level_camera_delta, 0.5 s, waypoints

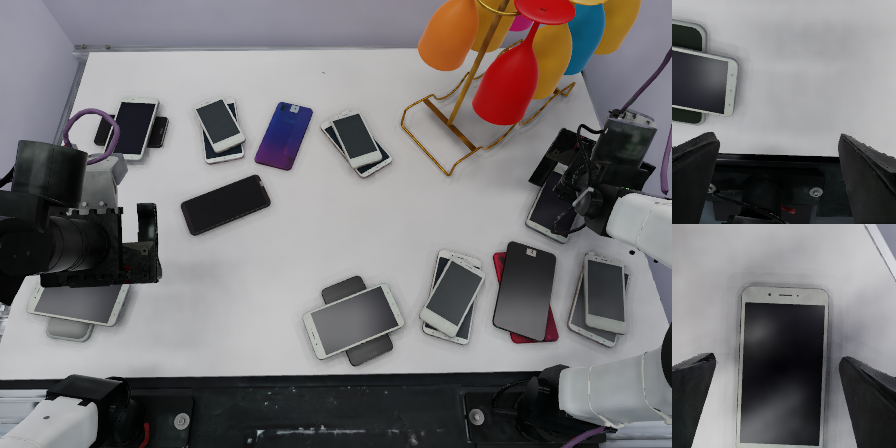R 422 647 381, 38 64 67, 87 1 -50, 90. L -289 557 190, -2 92 39, 100 0 6, 90. Camera 704, 1 91 42, 100 -1 0

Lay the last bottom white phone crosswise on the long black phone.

R501513490498504500501 L463494495493487500501
